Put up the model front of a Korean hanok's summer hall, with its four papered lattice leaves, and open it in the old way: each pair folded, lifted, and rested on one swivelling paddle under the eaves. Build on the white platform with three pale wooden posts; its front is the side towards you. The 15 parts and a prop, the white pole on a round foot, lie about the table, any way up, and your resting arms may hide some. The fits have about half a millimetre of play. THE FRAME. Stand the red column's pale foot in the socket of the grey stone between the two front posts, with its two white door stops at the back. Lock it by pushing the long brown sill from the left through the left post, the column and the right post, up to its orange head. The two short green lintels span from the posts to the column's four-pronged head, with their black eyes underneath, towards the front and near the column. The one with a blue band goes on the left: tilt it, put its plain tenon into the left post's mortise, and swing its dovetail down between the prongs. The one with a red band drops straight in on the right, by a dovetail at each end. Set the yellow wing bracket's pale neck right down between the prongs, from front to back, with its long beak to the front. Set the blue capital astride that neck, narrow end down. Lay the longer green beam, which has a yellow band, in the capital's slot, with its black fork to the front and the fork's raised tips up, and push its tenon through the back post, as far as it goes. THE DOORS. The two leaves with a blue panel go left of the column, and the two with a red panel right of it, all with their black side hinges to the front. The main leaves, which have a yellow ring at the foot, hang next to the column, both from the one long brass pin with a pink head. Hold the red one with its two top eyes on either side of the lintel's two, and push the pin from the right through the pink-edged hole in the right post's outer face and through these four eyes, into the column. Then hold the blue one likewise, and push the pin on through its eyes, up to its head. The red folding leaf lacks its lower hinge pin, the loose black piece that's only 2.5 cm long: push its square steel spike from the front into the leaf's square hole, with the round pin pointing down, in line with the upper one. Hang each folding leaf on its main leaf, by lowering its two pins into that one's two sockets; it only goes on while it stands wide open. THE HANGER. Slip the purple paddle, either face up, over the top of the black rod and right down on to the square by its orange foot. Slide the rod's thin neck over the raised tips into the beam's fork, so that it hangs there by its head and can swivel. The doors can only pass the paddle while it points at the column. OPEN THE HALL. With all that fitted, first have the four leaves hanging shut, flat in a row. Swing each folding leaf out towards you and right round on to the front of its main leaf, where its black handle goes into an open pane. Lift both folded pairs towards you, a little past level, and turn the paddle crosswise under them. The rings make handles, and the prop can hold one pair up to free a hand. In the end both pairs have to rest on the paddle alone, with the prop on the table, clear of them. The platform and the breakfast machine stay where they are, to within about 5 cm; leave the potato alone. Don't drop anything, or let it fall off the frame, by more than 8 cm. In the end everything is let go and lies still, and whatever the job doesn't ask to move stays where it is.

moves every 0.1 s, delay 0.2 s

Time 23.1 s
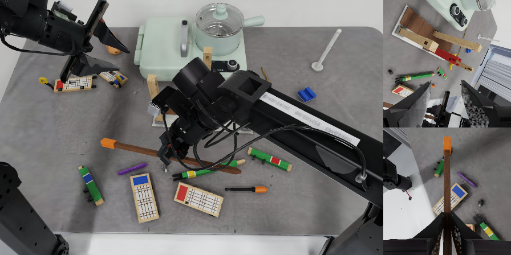C560 R487623307434575492545548575010 L466598346566572522560433543037

R512463530492535527491 L500505500
R505474522494525522491 L500505500
R502480516496516516491 L499505500
R501488508498508509491 L500505500
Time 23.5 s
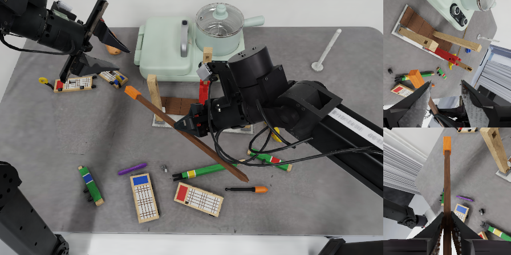C560 R493611317417553517554569548010 L466598346566572521560433544037

R502492504500505505492 L500505500
R502494502501503503491 L500505500
R502494502501503503491 L500505500
R502495503501503502491 L500505500
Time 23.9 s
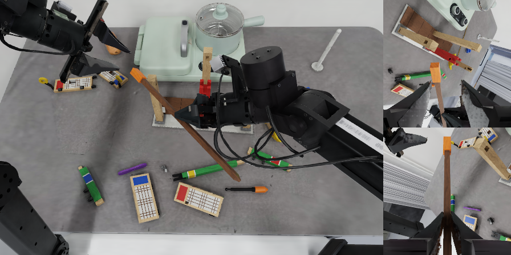C560 R493608319415547521552574543010 L466598346566572521560433544037

R502495503501503502491 L500505500
R503496503501503502491 L499504500
R503496502 L499503500
R503496502
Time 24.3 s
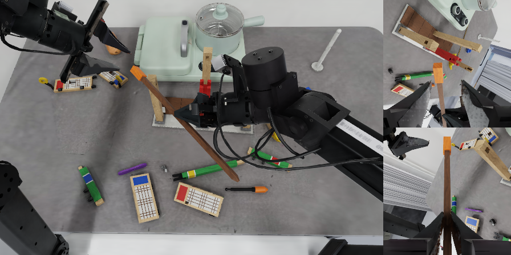C560 R492608319414546522551575541010 L466599346566573521560433544037

R502496502
R502497502
R502497502
R502497502
R502497502
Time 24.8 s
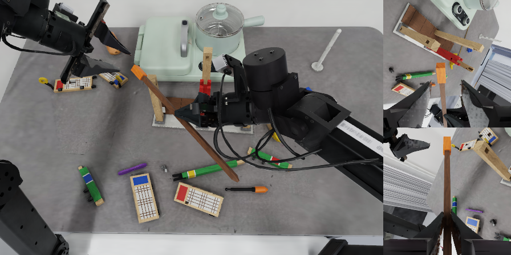C560 R493608319414546523551576541010 L466600346565573520560434545037

R502497501
R502497501
R501498501
hold
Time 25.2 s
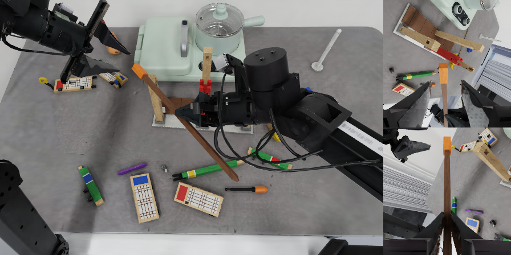C560 R493608320414545524551576541010 L466600346565573520560434545037

hold
L505508502
L509516503499499500500
L513518505
L514515506
L512511505
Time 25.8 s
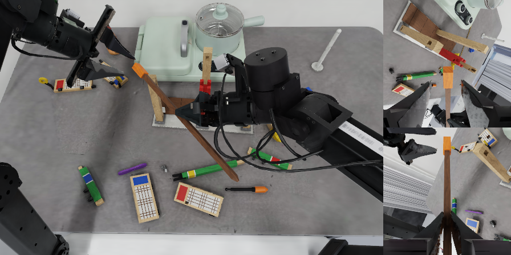C560 R493607320414545524551575541010 L468604346565573518560435546037

L510508504
L505503503501499500468
L502500502501499500468
L500499500500499500482
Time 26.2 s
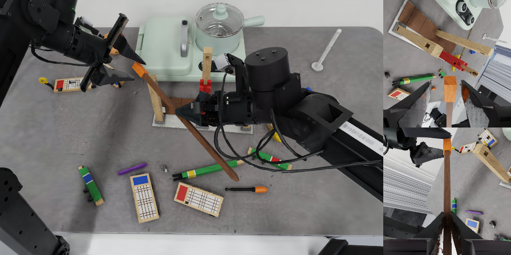C560 R493607320414545525551575541010 L472609347565573519560435546031

L499500500500499500492
L499500500500499500492
L499500500500499501492
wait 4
R500499500500500500514
R500500500500500500514
R500500500500500500511
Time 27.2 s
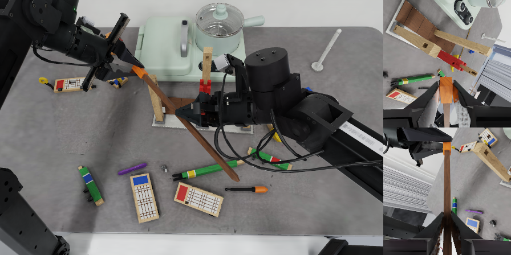C560 R493607320414545524551576541010 L473609348566573519560434545015

L501498499
R500502498 L501498499
R500502498 L502499499
R500502498 L502499499
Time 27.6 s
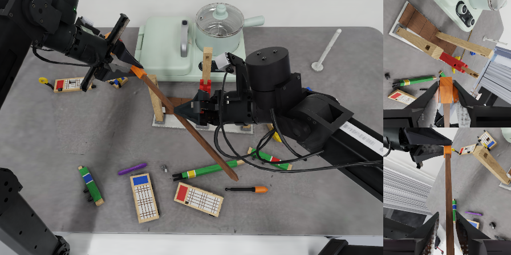C560 R493607320414544526551575542022 L472609348564574520561435546015

R510497495 L488499499498496500490
R519492492 L474501498495492502490
R525490491499498498500 L455509501492487506490
R526491492499497497500 L444518506490485508490
R528506504504497492507 L438525510489484509490
R529520513509496487507 L438530512488484508490
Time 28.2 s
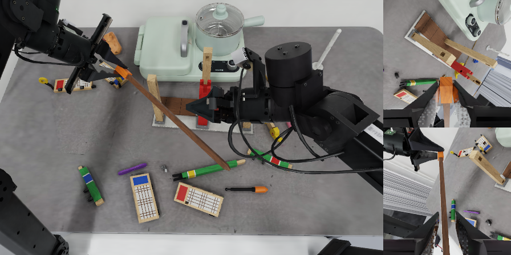C560 R502602320415545527552574541022 L457611349557579523556442559015

R535538516512495482507 L439533511488485507490
R540546514513493480500 L439534510488486507490
R544552509513492479505 L439536508488487506490
R545553505512491479500 L440537506488487506490
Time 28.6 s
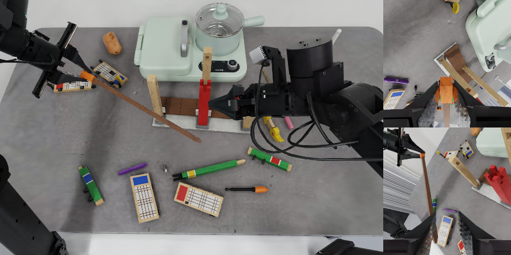C560 R515612327423555533563557552031 L433622354543588521546458578015

R545552499510489480505 L441539503488487505490
R545551496509488480500 L442540501488487504490
R544551490508486481505 L443542499487487504490
R543550487507485481500 L444543498487488503490
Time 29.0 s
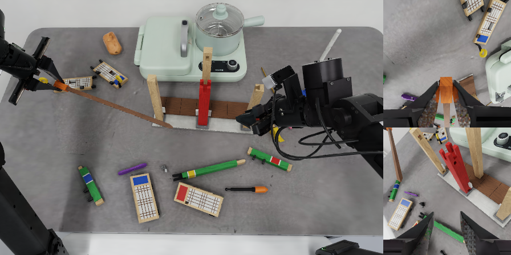C560 R533631329436569535569532565036 L410636356534593515534473590015

R542550482505483482500 L448547498486488502490
R541550479504482483500 L450550498486487502490
R536548478502481485500 L469550508487488501490
R531544479501481487500 L485548517488489501490
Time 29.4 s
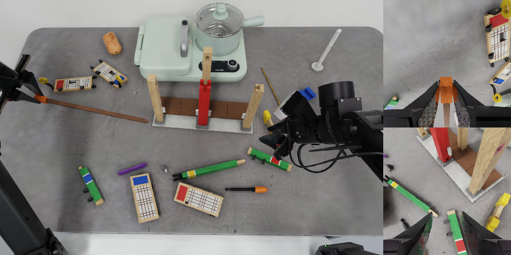C560 R548647325447578533564512576039 L392651357528596507521486597015

R522535484500483491500 L507536517492493500490
R515527489500486493500 L519526511494496499490
R506515493499491497500 L518517505497498499490
R500507494498496500500 L514519500
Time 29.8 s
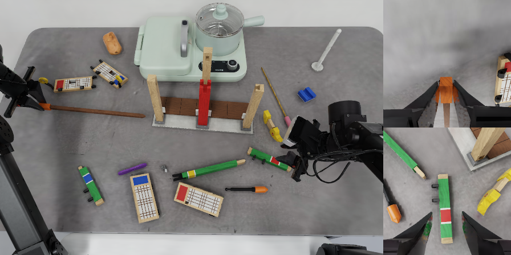C560 R560662320456586525548499588039 L389666363526597499511498599015

R496502494498498502500 L507514498
R496502494497499502500 L503504500
R496502493497499502500 L502501499
R496502492497499502500 L503503498
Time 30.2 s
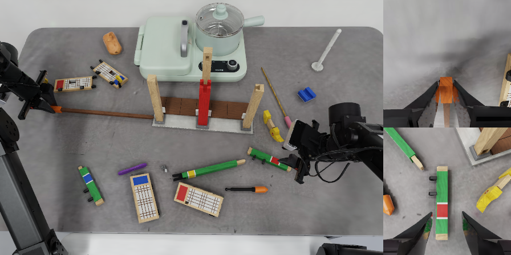C560 R561664320457587525545497589039 L392671364526597498510499600015

R496502492497499502500 L503503498
R496502493497499502500 L503503498
R496501493497499502500 L503503497
R496501493497499502500 L502502497
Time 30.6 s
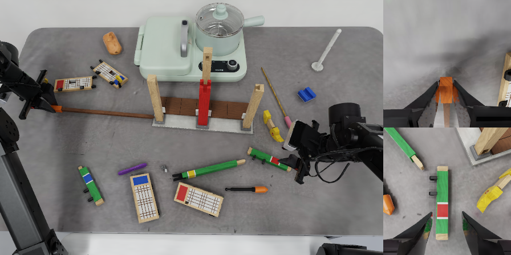C560 R561664320457587525545497589039 L392672364526597498510499600015

R496502493497499502500 L502501498
R496502493497499502500 L502501498
R496501493497499502500 L502501498
R496501493497499502500 L502501498
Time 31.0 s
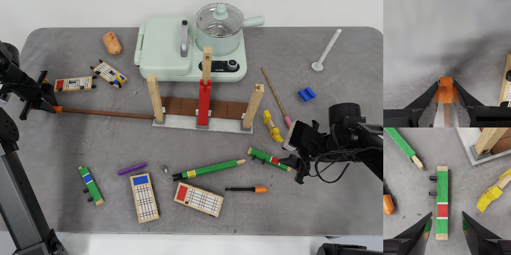C560 R561664320457587525545497589039 L392672363526597498510499600015

R496502493497499502500 L502501498
R496502493497499502500 L501501498
R496501493497499502500 L501501498
R496501493497499502500 L501501497
R496502493497499502500 L502501497
R496502493497499502500 L502501497
R496502493497499502500 L501501498
R496502493497499502500 L501501498
R496502493496499502500 L501499499
R496501493497500502500 L501498499
R497500496498500502500 L504500498
R497499497 L508504496497500498490
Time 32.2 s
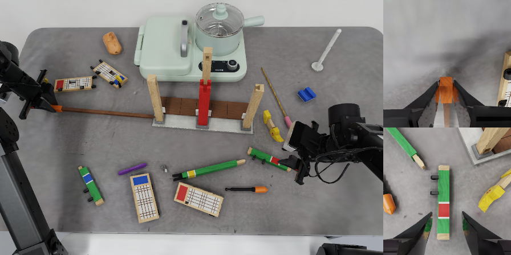C560 R561664319457587523545499590039 L392671364525597499510498599015

R497499498 L512504496498500498490
R497499498 L514503496
R497499498 L514501497
R497499498 L514501498
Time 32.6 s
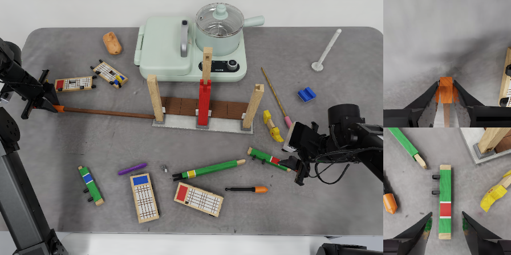C560 R561664319457587523545499590039 L394671363526596498510500599015

R497499498 L514502498
R498500498 L514502497
L509501498
L504501498
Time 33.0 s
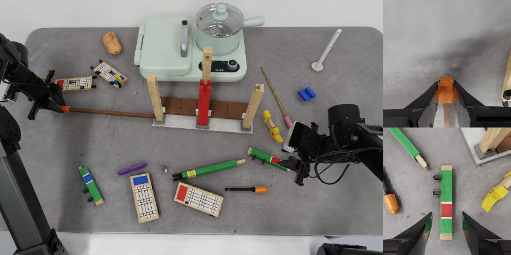C560 R561664319456587522545500590039 L400671363527596498510499599015

L501501498
L501501497
L501501497
L501501497
L501501498
L501501498
L501501498
L501501498
L501501498
L500501498
L500501498
L500501498
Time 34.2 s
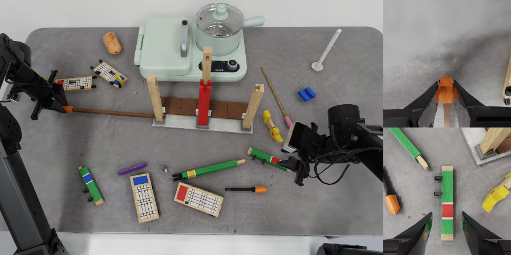C560 R561664319455587522545500589039 L401671363527596498510499599015

L511501498
L521501497
L529500498
L530500499
L529500498
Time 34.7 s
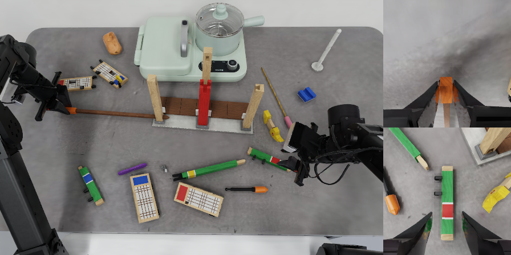C560 R561664319455587522545500589039 L407672362527596497510500600015

L529500497
L530500498
L530500498
L529500498
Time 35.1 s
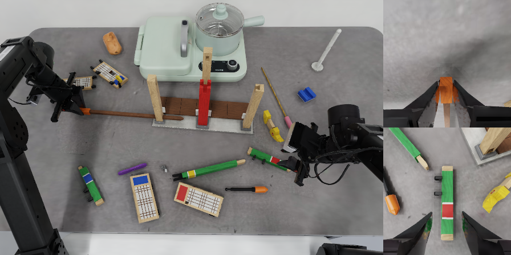C560 R561664319455587522545500589039 L418671361526596497510500599015

L529500497
L527500498
L525499498
L515500498
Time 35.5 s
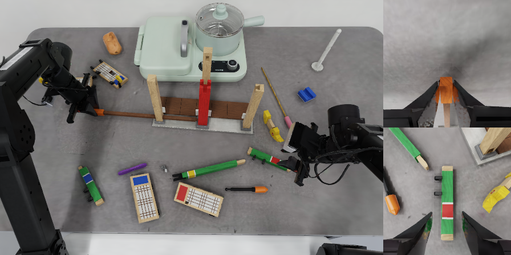C560 R561664319455587522545500589039 L429671360526596497510500599015

L506500499
hold
hold
hold
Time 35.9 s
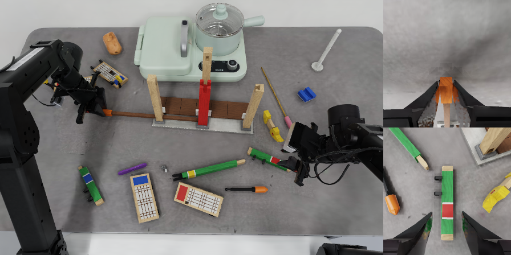C560 R561664319455587522545500589039 L432671359526596497510500599015

L510500499
L520500498
L528499498
L530499498
L528500497
L529500497
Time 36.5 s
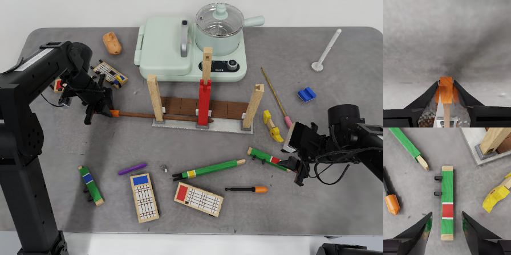C560 R561664319455587522545500589039 L441671359526596497510500599015

L529500497
L529499497
L528499498
L528500498
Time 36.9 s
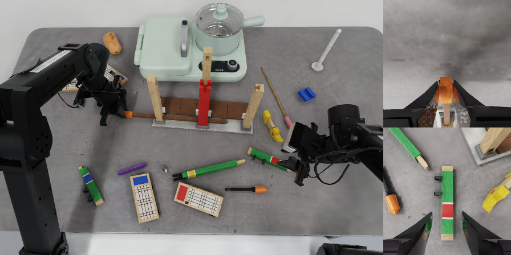C560 R561664319455587522545500589039 L451671358526596498510500599015

L528500498
L529500498
L528500498
L529500497
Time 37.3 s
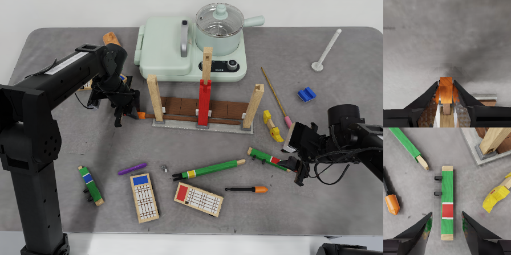C560 R561664319455587522545500589039 L460671357525597498509500600015

L519500498
L510500500
L504499500
L504499500
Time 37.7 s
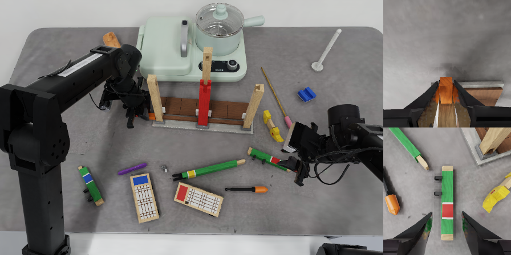C560 R561664319455587522545500589039 L467671356525597498509500600015

L503500500
L501500500
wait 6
L502500500
hold
hold
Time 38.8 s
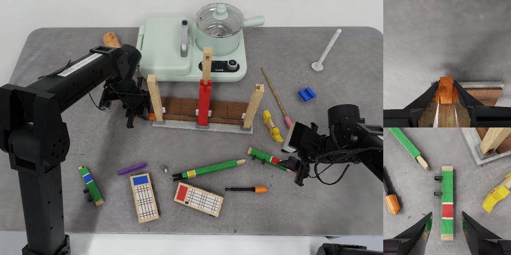C560 R561664319455587522545500589039 L467671356526597498509500600015

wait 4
L503499500
L504499499
L505500499
L505500499
L504500500
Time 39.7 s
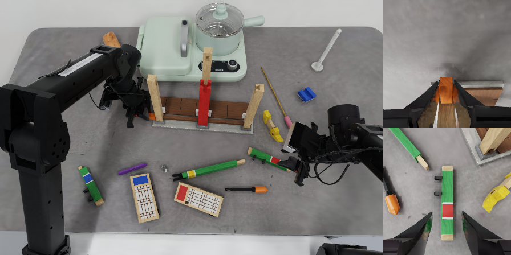C560 R561664319455587522545500589039 L467671356526597497510500600015

L503500500
L503500499
L503500500
L503500500
L503500500
L503499500
L503500499
L502500500
L503500500
L503500500
L503500500
L502500500
L502500500
L503499500
L502500500500500500514
L502500500500500500514
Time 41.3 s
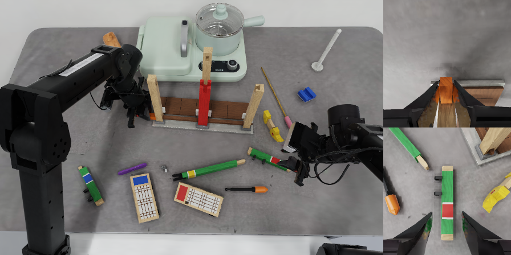C560 R561664319455587522545500589039 L468671356526597497510500600015

L501500500500500500511
L494502500500499503500
L492503501500499504500
L492503501500499504500
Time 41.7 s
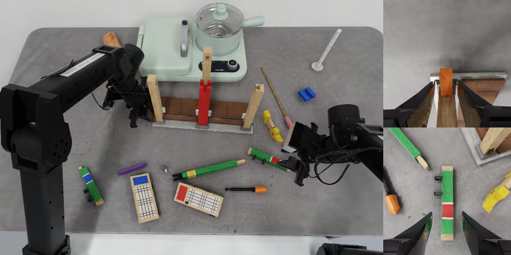C560 R561664319455587522545500589039 L470670356530595497511500599027

L492503501500499504500
L488492501500499504500
L485481501500499504500
L482472500500499504500
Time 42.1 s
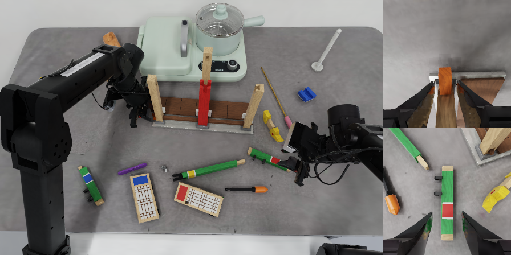C560 R561664319455587522545500589039 L470669356530595497511500599027

L481468499500500504500
L473474487503506506500
L466482475504512508500
L456490461507520511507
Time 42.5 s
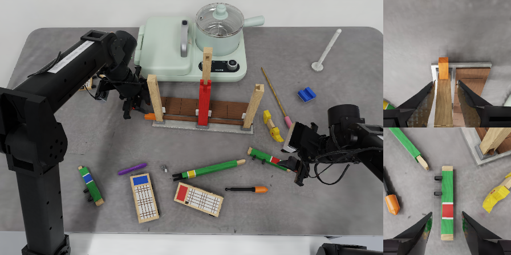C560 R561664319455587522545500589039 L466659355530595497512499599027

L450495452508526514507
L448500447509529514507
L450504446509530514500
L453509445507529514506
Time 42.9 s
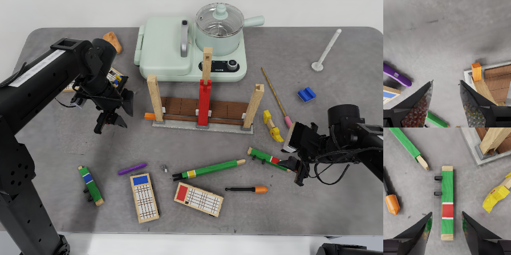C560 R561664319455587522545500589039 L454655340523597497535495594034

L455512444506529514500
L459516447505527513500
L463518450504525512500
L472515465503519510500
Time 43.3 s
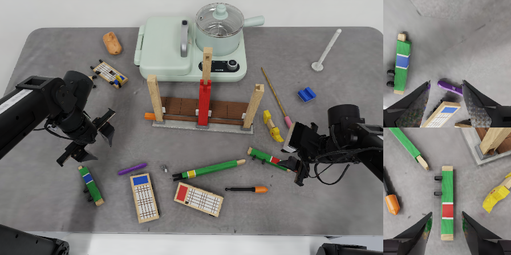C560 R561664319455587522545500589039 L439659315511599498568494573041

L478510477503513509500
L484505490503507507500
L487502496502504506500
L490502499501502506500
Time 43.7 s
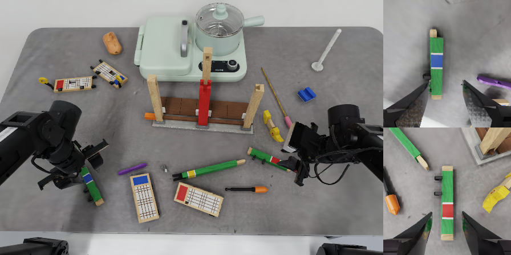C560 R561664319455587522545500589039 L433663304506600499580496560041

L490502498501501506500
L490501497501501505500
L490501498501501505500
L490501499501501505500
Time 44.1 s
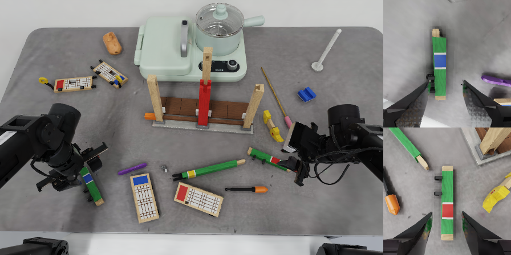C560 R561664319455587522545500589039 L433663304505600500582496557041

L490501499501500505500
L490501499501500505500
L491500499501500505500
L491500500501500505500
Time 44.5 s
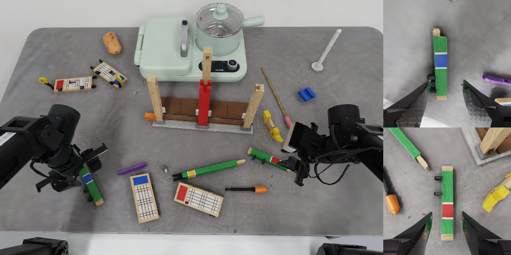C560 R561664319455587522545500589039 L432664303505600500582496557041

L491500500501500505500
L491500499501500505500
L491500500501500505500
L491500500501500505500
L491500500501500505500
L491500499501500505500
L491500499501500505500
L493500499500500504500
L494501499500500503500
L494501499500500503500
L494500499
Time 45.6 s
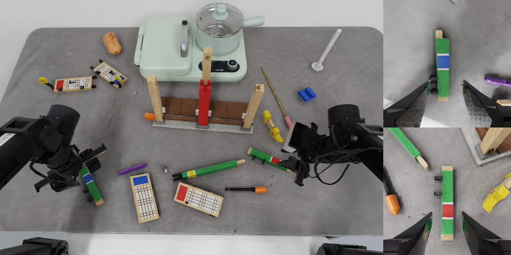C560 R561664319455587522545500589039 L432664303503600500582497557041

L494500500
L494501499
L495500499
L495500499
L495500500
L494500499
L494500499
L493509500501500504500
L492518501501501504500
L493524502501501504500
L493524503501500503500
L494519503501500503500
L494514502501500503500
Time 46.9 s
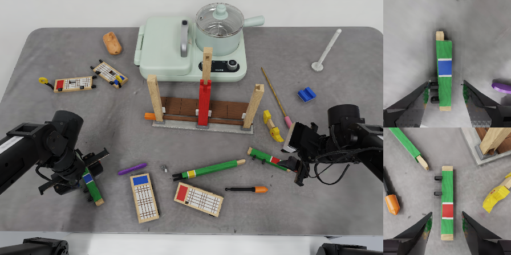C560 R561664319455587522545500589039 L431670303502600500583499556041

L495507501501500503467
L494503500501500503467
L494501500501500503480
L494501500501500503489
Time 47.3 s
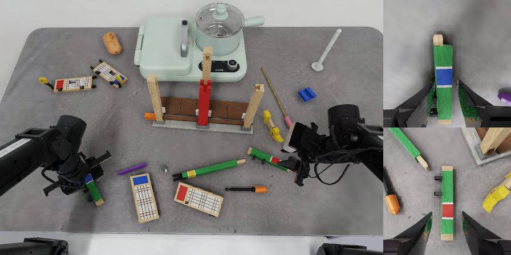C560 R561664319455587522545500589039 L431674304502600500583498556019

L495501500501500503489
L494501500501500503489
L495489500501500503490
L495477500501500503490
L500465500502499505490
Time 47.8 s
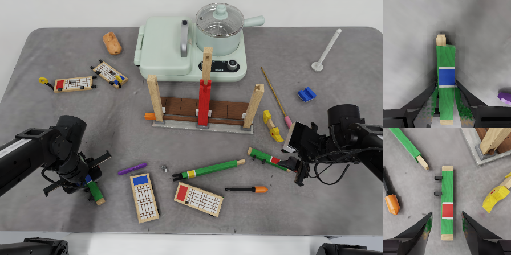C560 R561664319455587522545500589039 L431674304502600501583498556019

L505461499503499506490
L513452502509496508490
L517446506514494509490
L521443513519491507490
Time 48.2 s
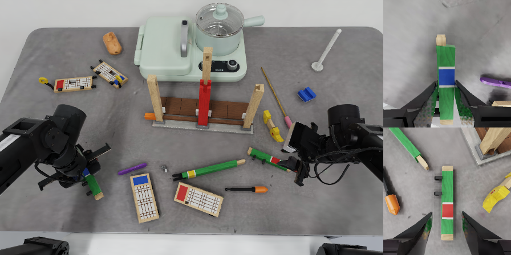C560 R561664319455587522545500589039 L435659305499600507583497555019

L521444519522489505490
L524448527525488501490
L526451533526487498490
L531456540527486493490
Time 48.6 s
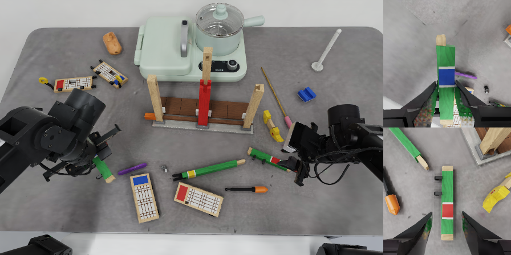C560 R561664319455587522545500589039 L447638312495595532579484559019

L535459544528486490490
L539463546528486487490
L541465547528486484490
L543469548528486481490
